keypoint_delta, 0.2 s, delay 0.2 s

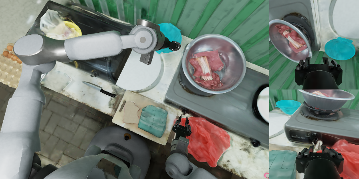R 272 907 53, 34 60 73, 93 -12 -34, 28. L 193 703 377, 58 75 31, -76 37 53, 47. Camera 988, 0 97 22, 100 0 0

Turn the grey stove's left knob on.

R502501504517496496485500507 L500500500496502502503499498
